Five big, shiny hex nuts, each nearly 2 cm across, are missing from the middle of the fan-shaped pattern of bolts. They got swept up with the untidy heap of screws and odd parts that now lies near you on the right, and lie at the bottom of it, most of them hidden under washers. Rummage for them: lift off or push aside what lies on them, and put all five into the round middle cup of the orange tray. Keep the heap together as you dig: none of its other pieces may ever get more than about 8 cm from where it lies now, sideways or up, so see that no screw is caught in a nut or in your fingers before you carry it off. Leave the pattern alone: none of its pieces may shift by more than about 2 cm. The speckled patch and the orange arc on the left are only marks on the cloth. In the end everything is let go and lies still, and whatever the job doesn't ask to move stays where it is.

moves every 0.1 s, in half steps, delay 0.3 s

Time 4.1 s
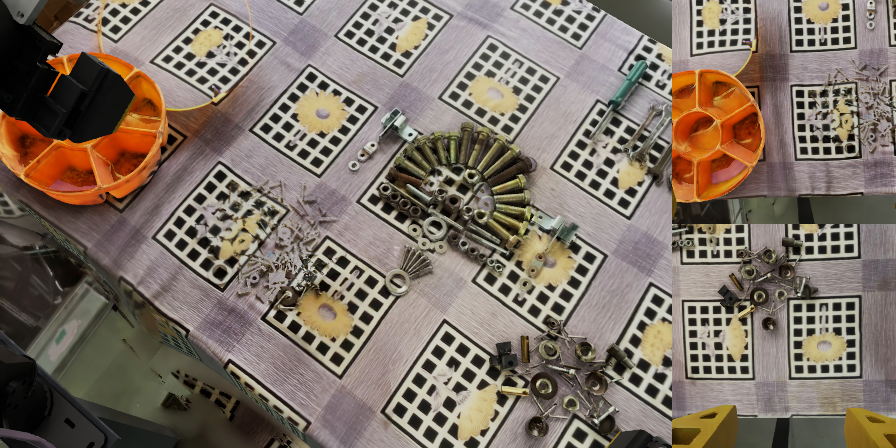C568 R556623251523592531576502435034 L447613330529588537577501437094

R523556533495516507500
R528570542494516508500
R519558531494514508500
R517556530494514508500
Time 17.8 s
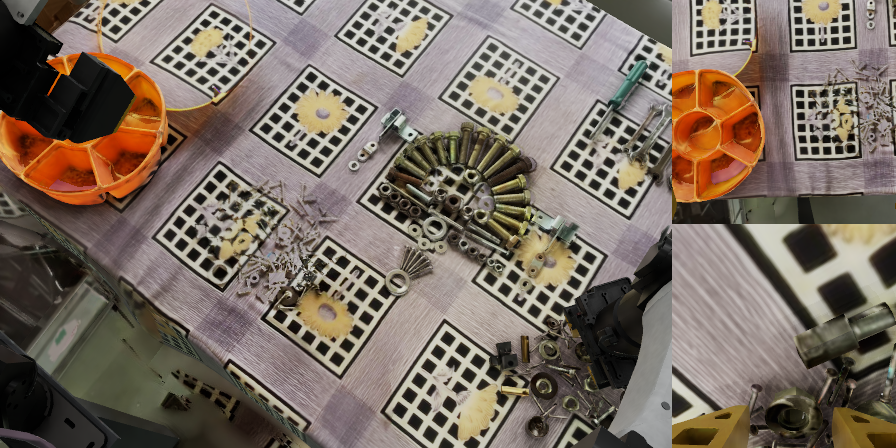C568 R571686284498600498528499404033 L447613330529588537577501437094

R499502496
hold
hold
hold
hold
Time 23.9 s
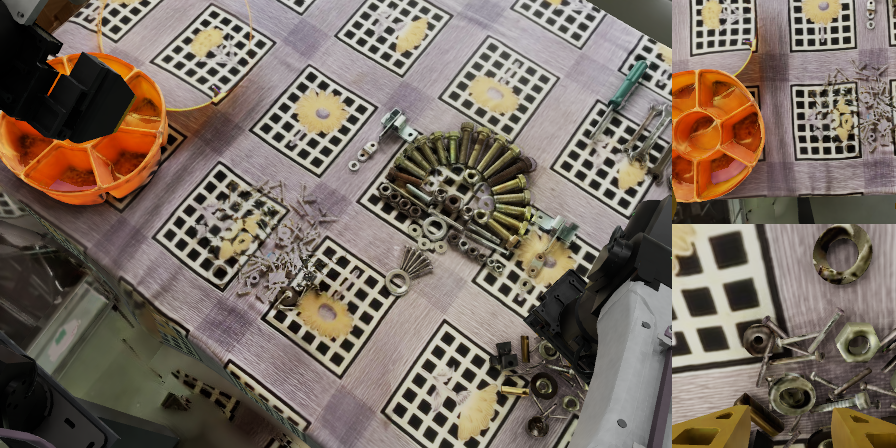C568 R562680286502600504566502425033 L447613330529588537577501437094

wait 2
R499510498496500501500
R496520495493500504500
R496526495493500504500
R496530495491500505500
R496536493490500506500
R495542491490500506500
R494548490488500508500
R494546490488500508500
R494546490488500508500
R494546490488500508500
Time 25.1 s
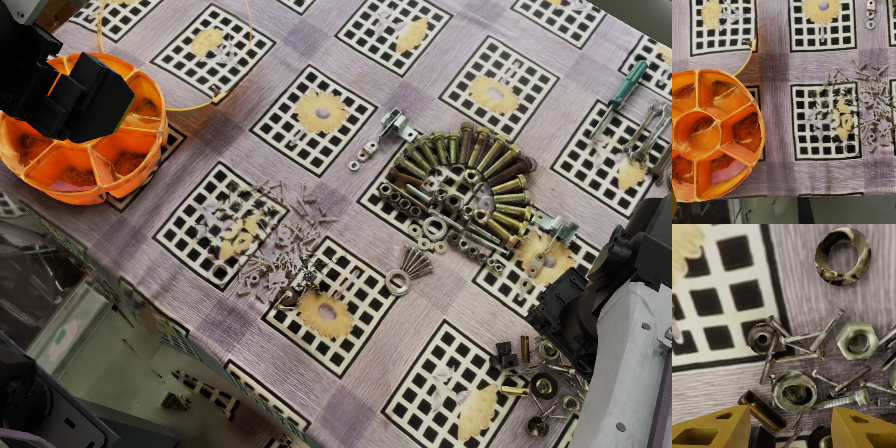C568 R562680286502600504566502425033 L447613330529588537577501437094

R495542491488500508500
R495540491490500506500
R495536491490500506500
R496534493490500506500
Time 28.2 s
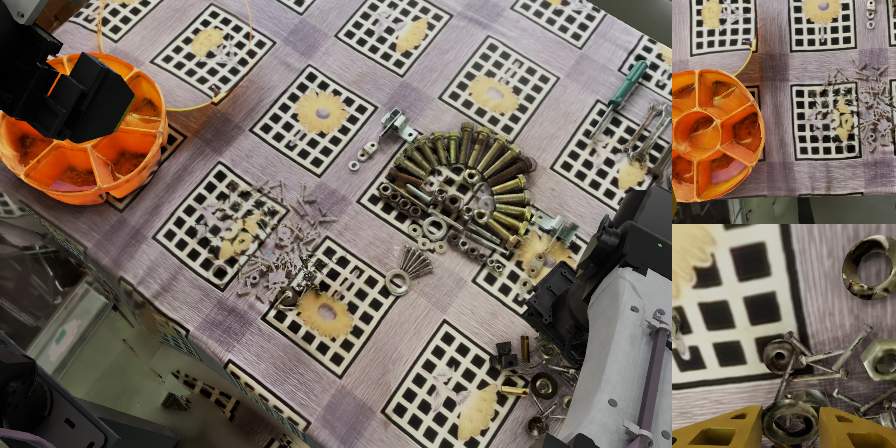C568 R559681292503600504568501426022 L447613330529588537577501437094

R490552488486506509500
R492540488490506506500
R496520493495504504500
R497508497
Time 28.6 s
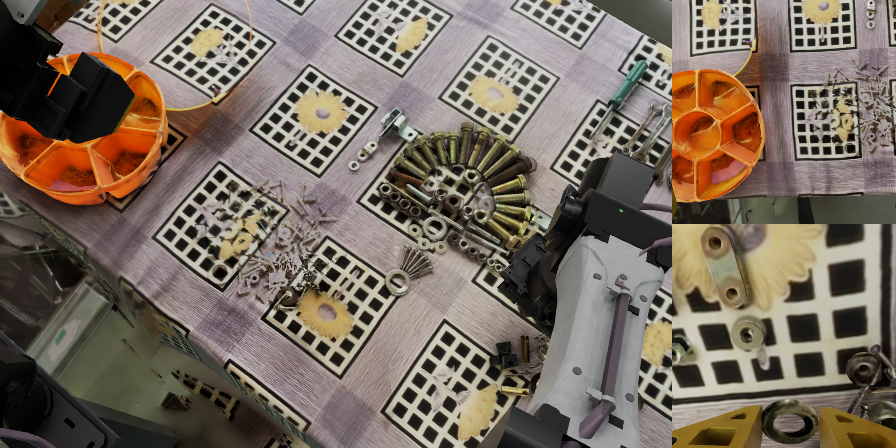C568 R555685296501600501568500426022 L447613330529588537577501437094

R497504497498504501517
R497502497498504501517
R500488500503502500510
R502472506506502498500
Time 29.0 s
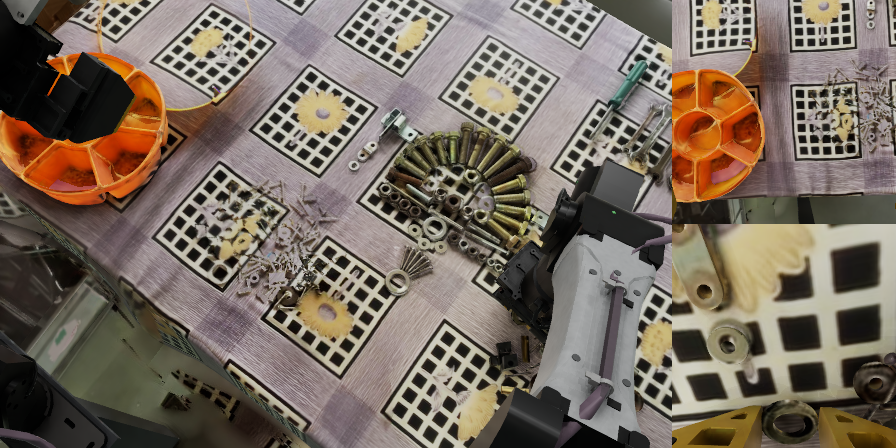C568 R555687295500600499567500426029 L447613330529588537577501437094

R505452509512502495500
R506432513516502491500
R510422499519510492500
R513412484522518489500
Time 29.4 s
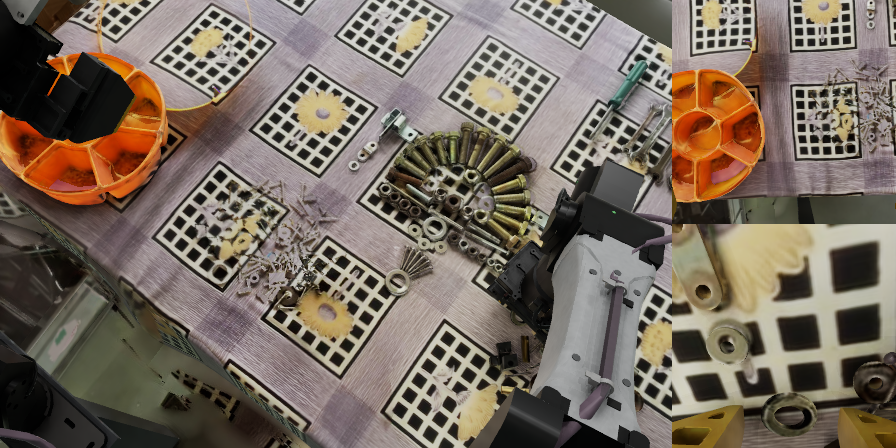C568 R555687295500600499567500425038 L447613330529588537577501437094

R513428453518526493500
R516454432512530495500
R521476419506532500500
R518486425503530500500
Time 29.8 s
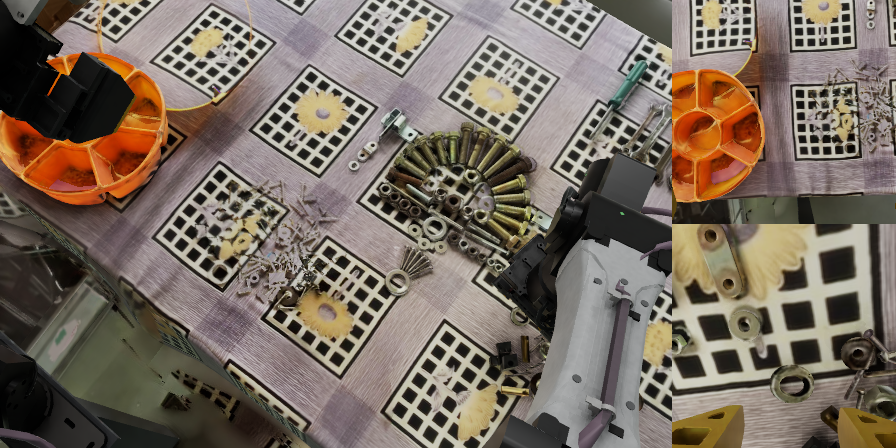C568 R555678295504600507564503423038 L447613330529588537577501437094

R514486439503524500500
R510484450504524499500
R510484460506522498500
R509484464506522498500
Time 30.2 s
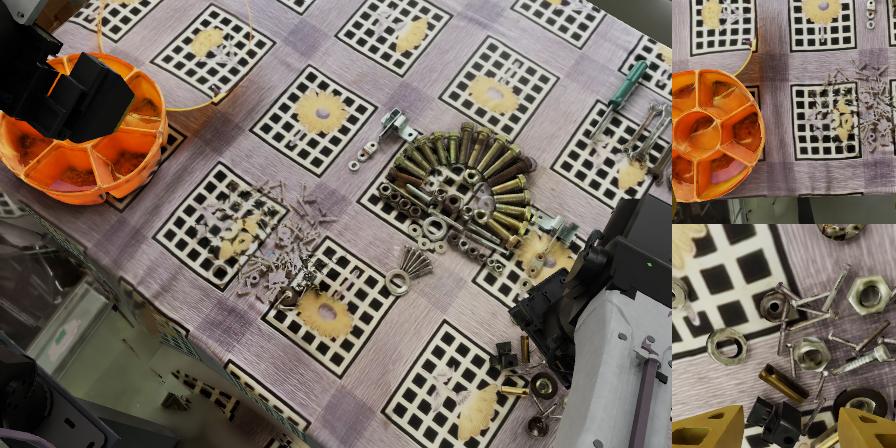C568 R557678284504600505553503415038 L447613330529588537577501437094

R507484471506518498500
R505490478504512499500
R504496483503510500500
R504500483501508502500
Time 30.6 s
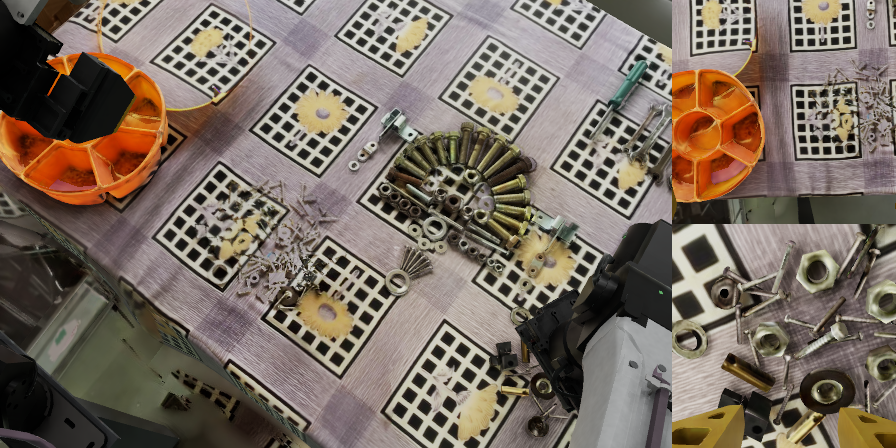C568 R558678279504600505545503411038 L447613330529588537577501437094

R501506483501506502500
R501508483
R500508484
R500504484
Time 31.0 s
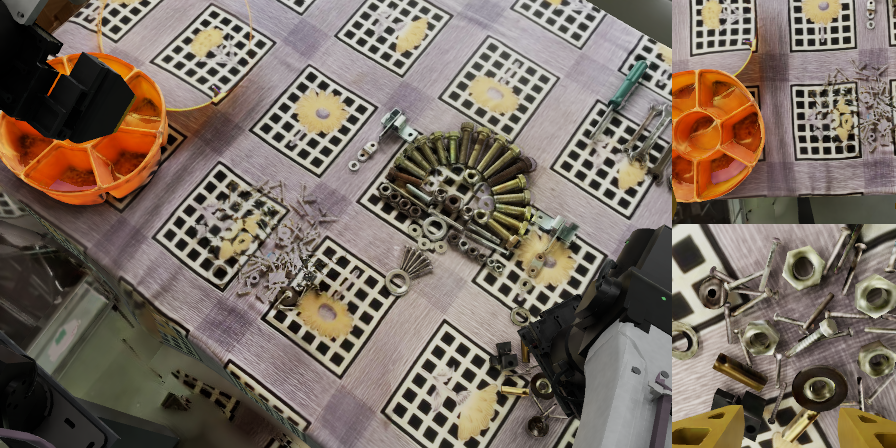C568 R558678279504600505544503410038 L447613330529588537577501437094

R501504486
R501502486
R501502486
R500500487
R499494496
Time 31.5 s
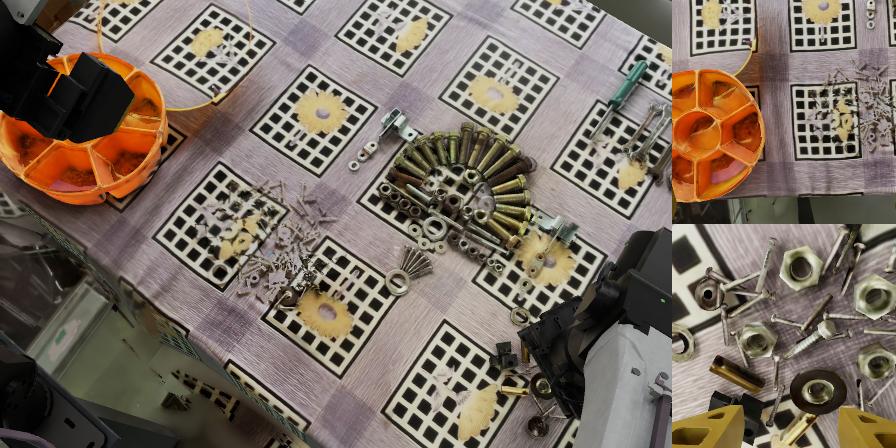C568 R558679278504600505544503410038 L447613330529588537577501437094

R500490500
R501486504
R500490503
R500496503
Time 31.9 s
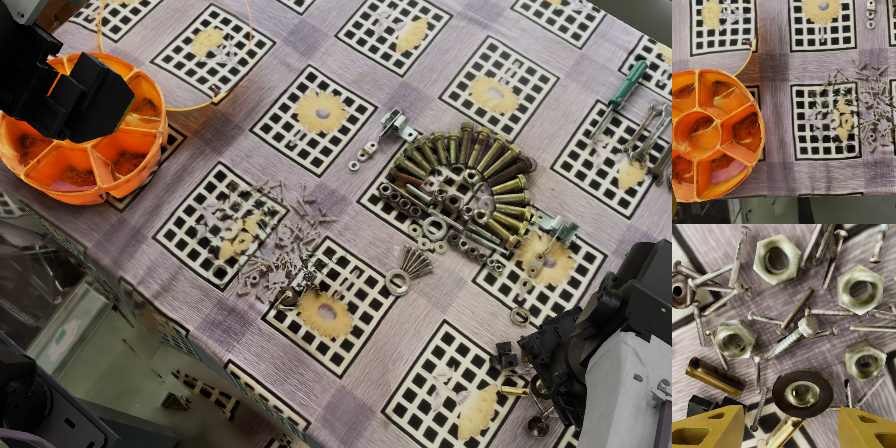C568 R558680276503600504542502409038 L447613330529588537577501437094

R500500500
hold
hold
R499512496494500502500
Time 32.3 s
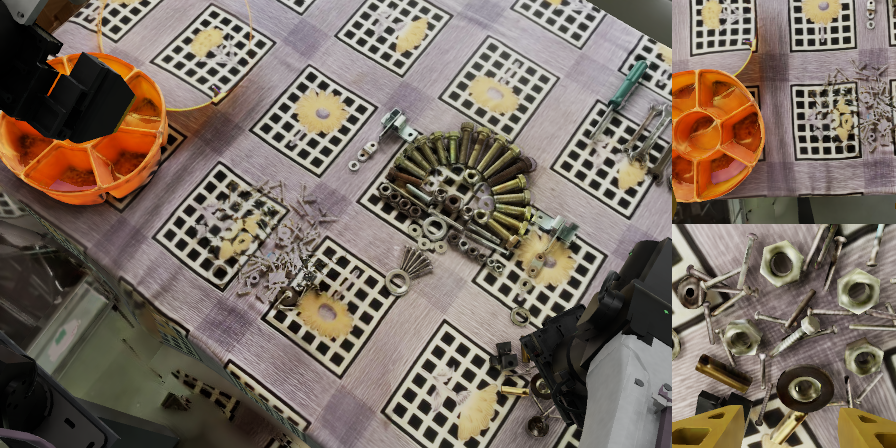C568 R558679277504600505542503409038 L447613330529588537577501437094

R499522493493500504500
R501528492491500505500
R499534490490500506500
R498538488488500508500
R497542490488500508500
R494544490488498508500
R495538491488498508500
R495536491490498506500
R495536491490498506500
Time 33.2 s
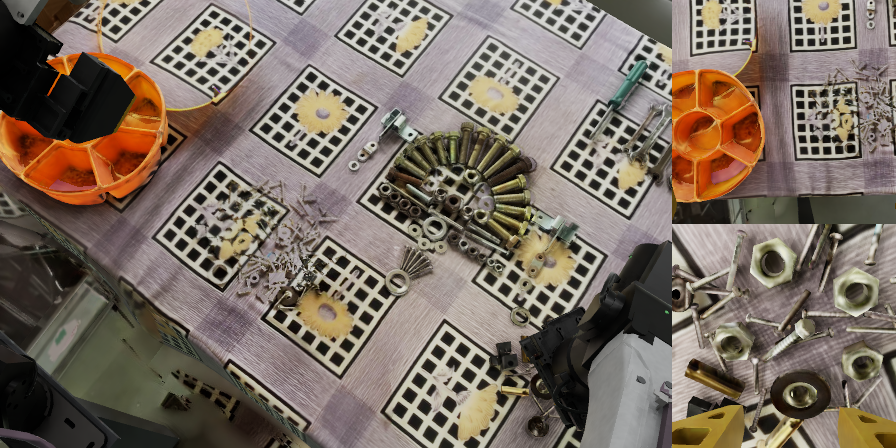C568 R559681276502600503541502409038 L447613330529588537577501437094

R495532491491498508500
R496530493491498508500
R496528493491498505500
R496526493491498505500
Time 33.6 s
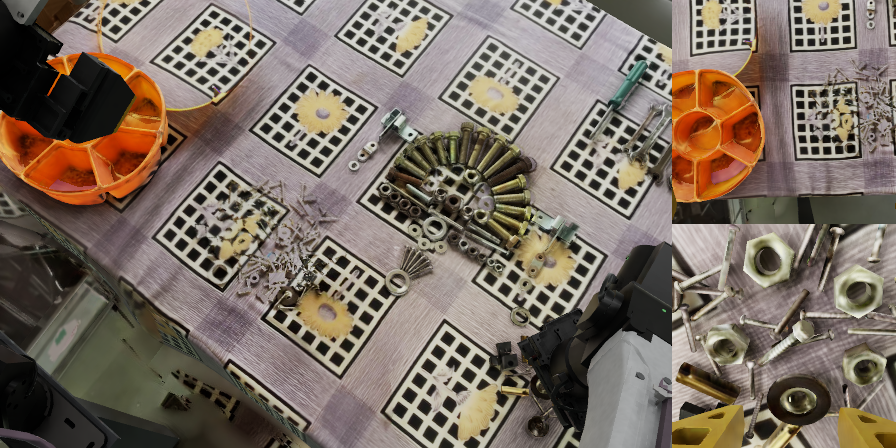C568 R558682276501600502541502409038 L447613330529588537577501437094

R495526494491498505500
R496520495494498505500
R499510498
hold
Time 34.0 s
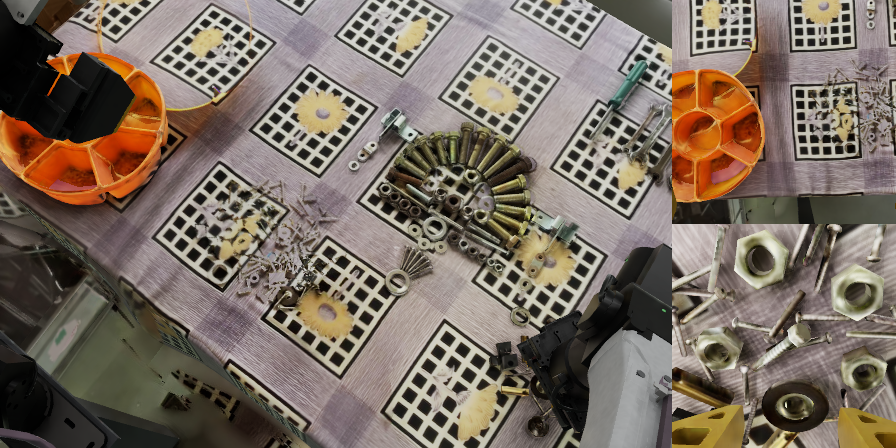C568 R558685275500600500541500409038 L447613330529588537577501437094

R503498503
R503498503
R503498503
R503498503
R503498503
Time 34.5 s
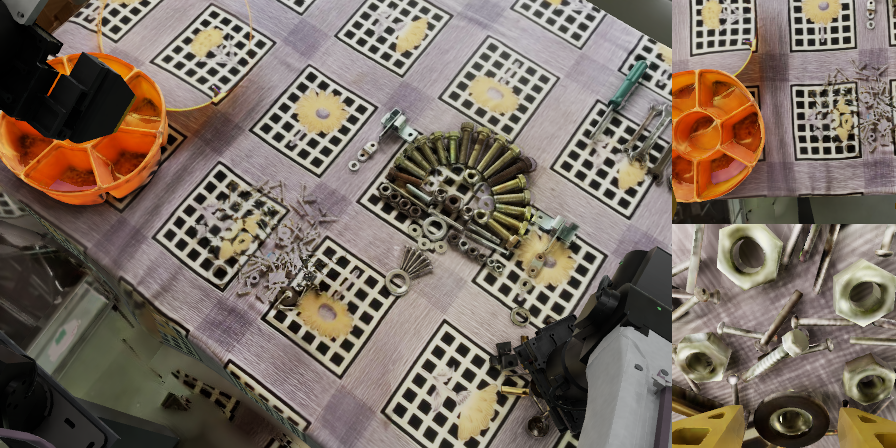C568 R558686275499600499541499409038 L447613330529588537577501437094

R503498503
R503498503
hold
hold
hold
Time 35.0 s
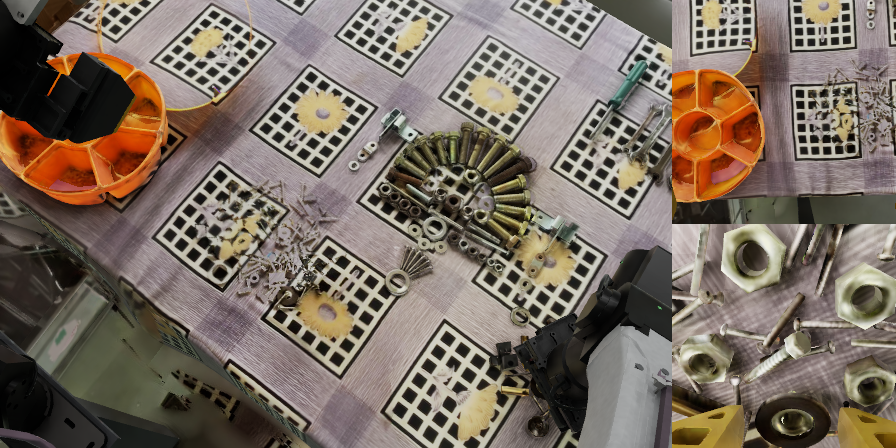C568 R558686275499600499542500409038 L447613330529588537577501437094

hold
R500500500500500500485
R500500500500500500485
R500500500500500500492
R500500500500500500494
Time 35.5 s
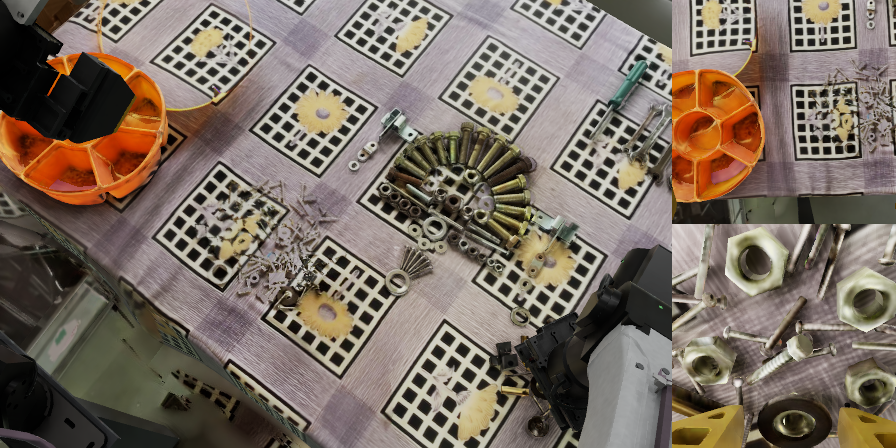C568 R558686275499600499542500409031 L447613330529588537577501437094

R501486502503500497494
R504474505506500495494
R506458508511500491505
R509440511514500488500
R514434498515500487500
R520434483517500486500
R524452457514500488500
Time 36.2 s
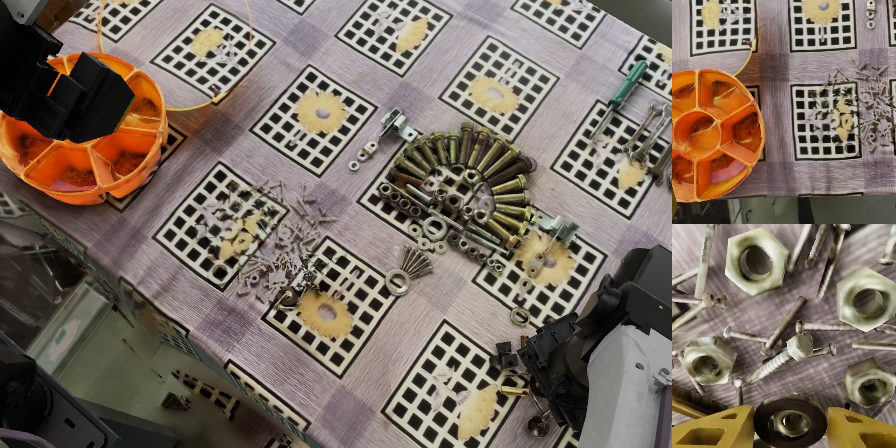C568 R558685275500600500542500409029 L447613330529588537577501437094

R520472431508500491500
R514500430500498497500
R508516438497496500500
R496532459494494505500
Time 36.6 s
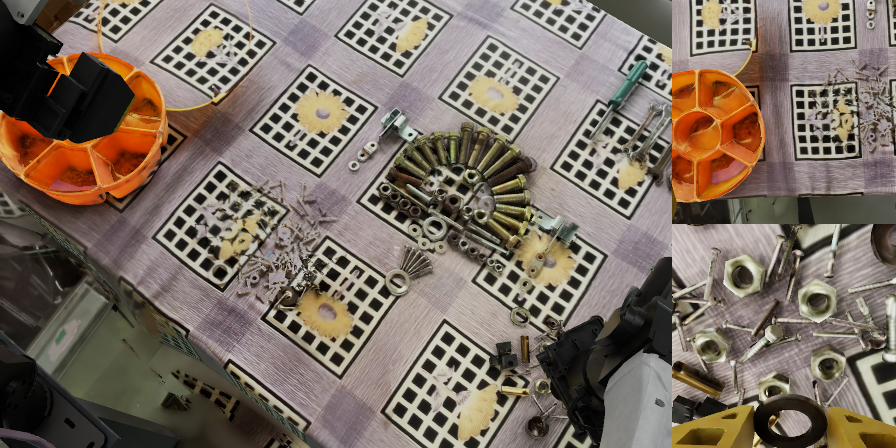C568 R563678270505600506540504408029 L447613330529588537577501437094

R487540472491494508500
R484540484491496508500
R481546484489498509500
R484534487492498506500
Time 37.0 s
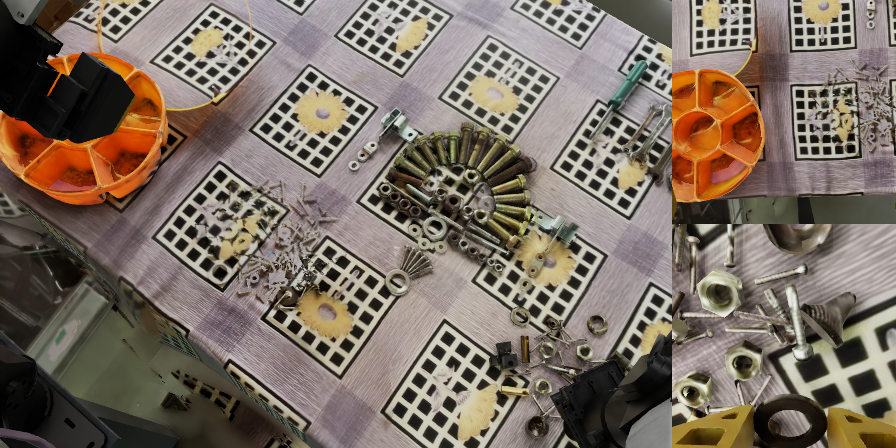C568 R565681263503600504541502409029 L447613330529588537577501437094

R485524489495498504500
R488516492497498503514
R487514490497498503507
R492500494502500499500
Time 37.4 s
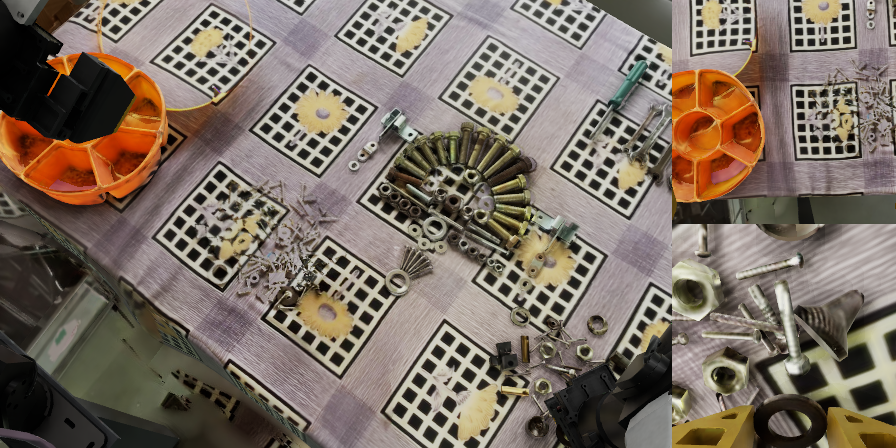C568 R564685262500600500541500409029 L447613330529588537577501437094

R495484497505500496500
R501460504509500489500
R506438510516500484500
R512426529517500483490
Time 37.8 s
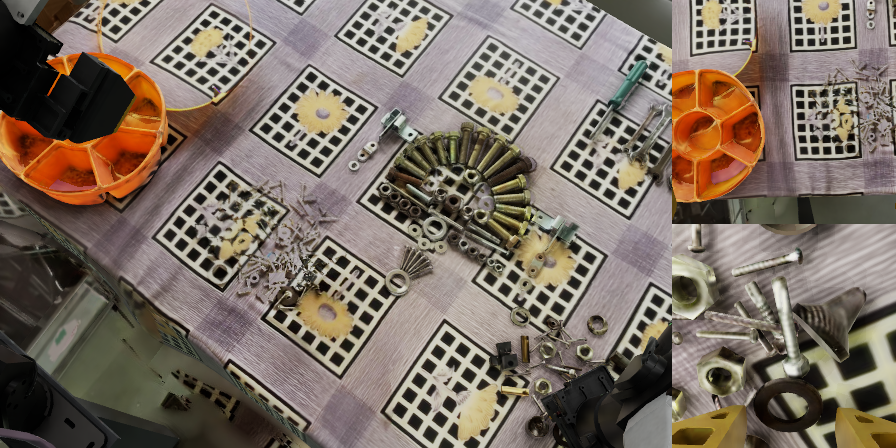C568 R563686261499600499541500409036 L447613330529588537577501437094

R515428545517502486490
R514452551511502491495
R510470552506502495500
R502490543
